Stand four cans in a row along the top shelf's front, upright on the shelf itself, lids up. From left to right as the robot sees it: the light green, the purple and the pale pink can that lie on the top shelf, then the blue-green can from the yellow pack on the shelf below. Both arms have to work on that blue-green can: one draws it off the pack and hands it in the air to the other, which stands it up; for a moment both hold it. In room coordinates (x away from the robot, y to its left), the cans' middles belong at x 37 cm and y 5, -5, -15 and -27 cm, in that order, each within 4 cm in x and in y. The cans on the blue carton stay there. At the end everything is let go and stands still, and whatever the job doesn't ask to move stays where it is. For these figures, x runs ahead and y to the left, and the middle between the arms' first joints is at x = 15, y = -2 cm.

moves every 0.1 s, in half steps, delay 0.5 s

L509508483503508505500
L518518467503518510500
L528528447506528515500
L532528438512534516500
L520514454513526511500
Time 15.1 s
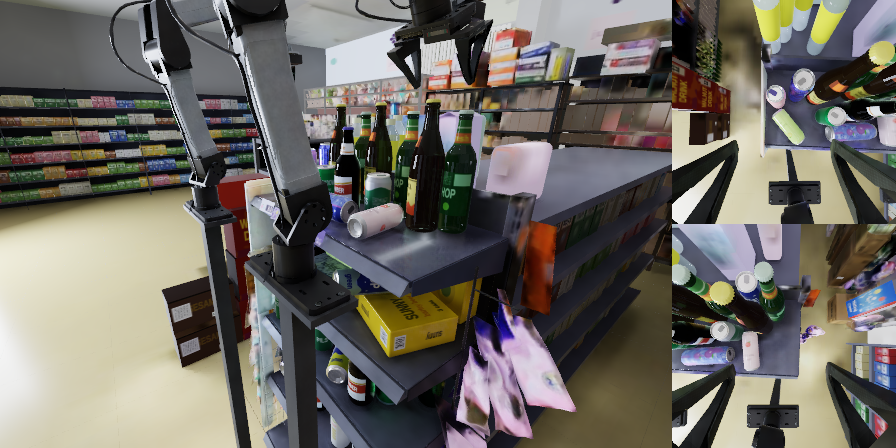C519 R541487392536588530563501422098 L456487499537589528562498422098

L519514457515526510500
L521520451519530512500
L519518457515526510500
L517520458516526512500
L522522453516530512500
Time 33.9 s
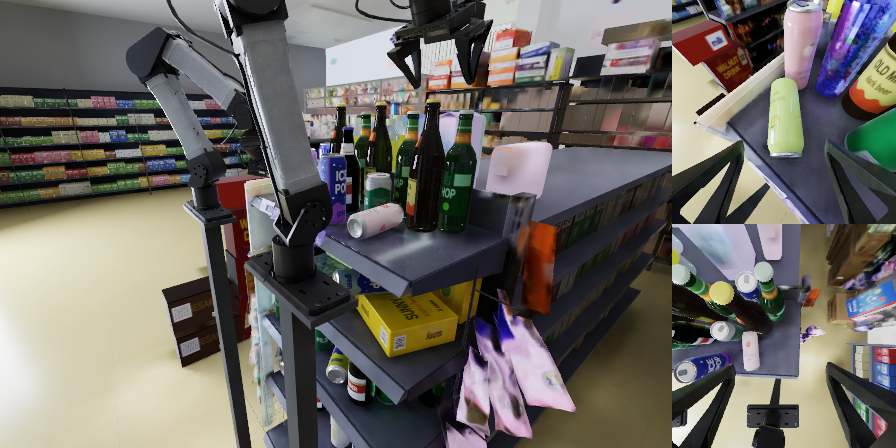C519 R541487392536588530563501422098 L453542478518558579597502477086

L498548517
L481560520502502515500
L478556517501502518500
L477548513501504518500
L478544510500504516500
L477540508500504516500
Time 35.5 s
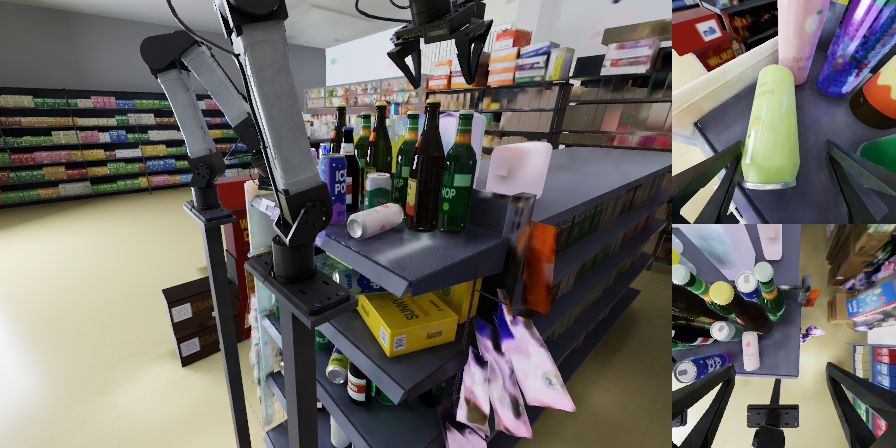C519 R541487392536588530563501422098 L458554483519558579598496479086

L478514499500502509500
L484510500500502507500
L490506499
L496502500
hold
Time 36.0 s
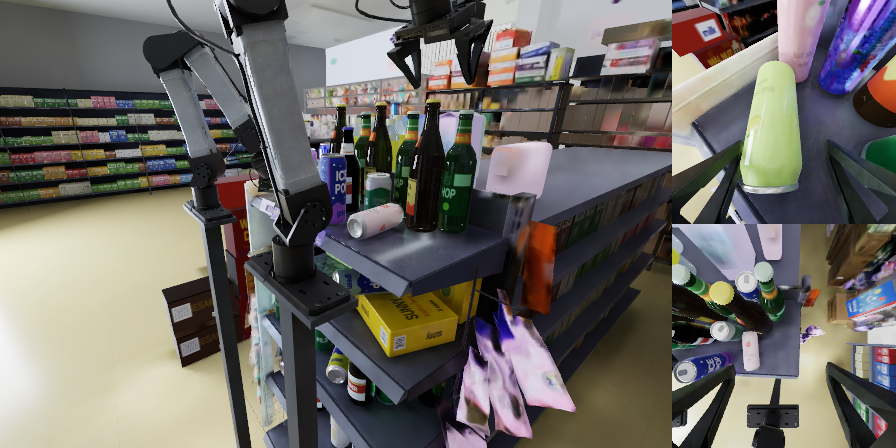C519 R541487392536588530563501422098 L457556484518558579598499478086

hold
hold
hold
L500498500499498498460
L500500500500498500460
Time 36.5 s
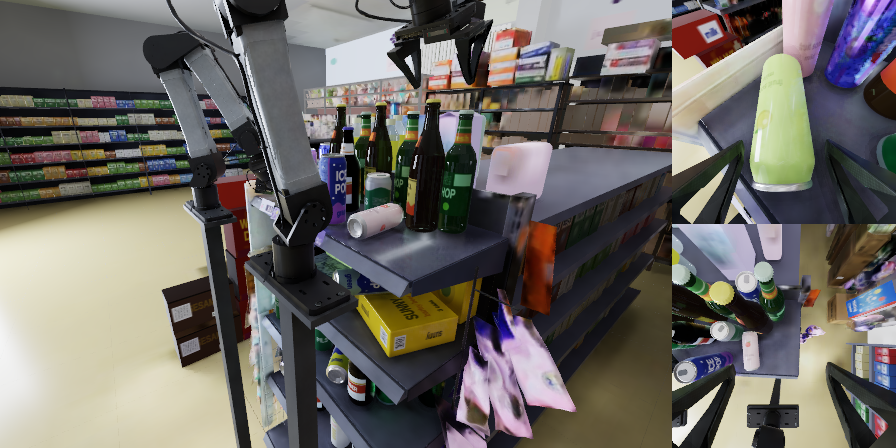C519 R541487392536588530563501422098 L455557483517559579597502477086

L500500500502498499460
L502500499501498497460
L502500499501498497460
L502500499500500500460
L499488494
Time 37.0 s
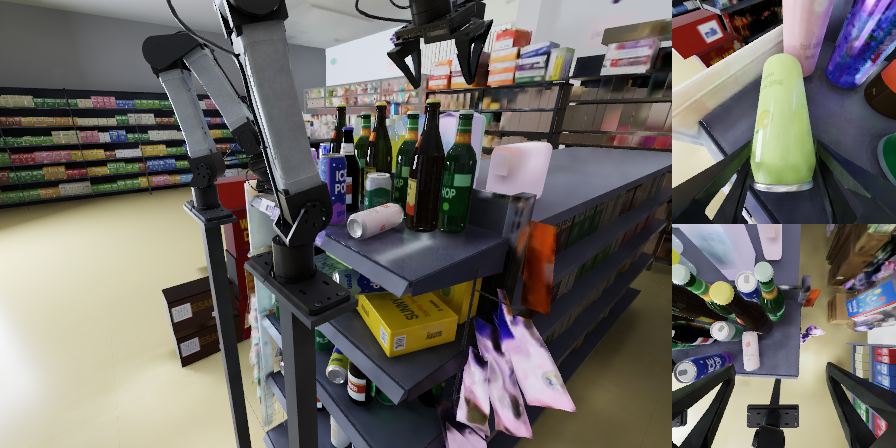C519 R541487392536588530563501422098 L455557484517559579597502477057

L498478488
L502460483499498494490
L515442478496498484490
L527428475489494476490
L534416476486490471490
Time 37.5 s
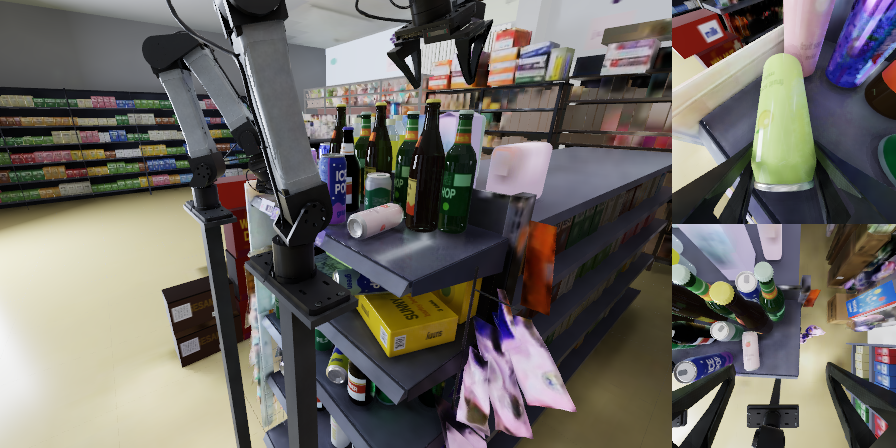C519 R541487392536588530563501422098 L455557484516559579597503478057

L537412472478484469490
L535416468469482467490
L534424467463480468490
L533432465460480470490
L531438466457478474490
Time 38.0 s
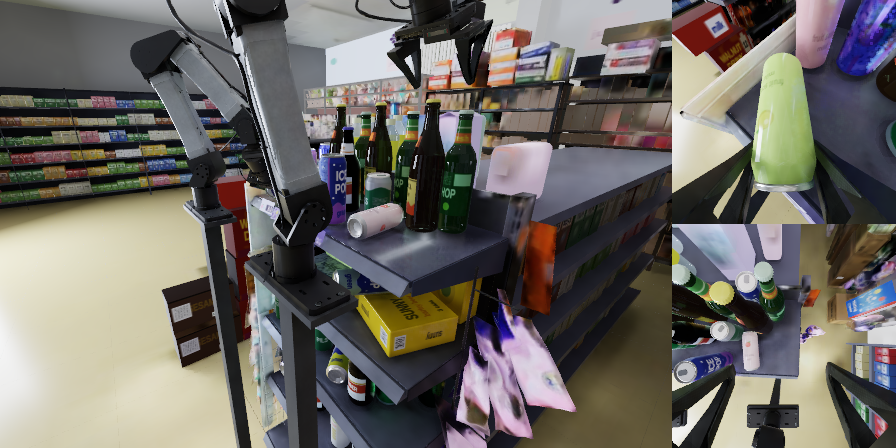C519 R541487392536588530563501422098 L450549478510568572598506480057

L529442465457478476490
L529444465457478476490
L529446463456480479490
L528448461454480480490
L527448459453480483490
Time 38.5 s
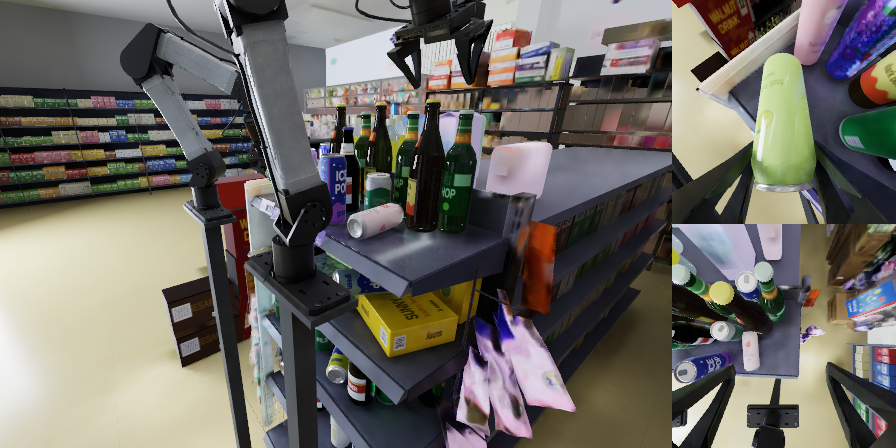C519 R541487392536588530563501422098 L452539471509583555600495492057

L528450456453480483490
L530452455451480482490
R489514504 L532452454451480482490
R478530510 L531452453451482482490
R462550515 L533454453451484482490
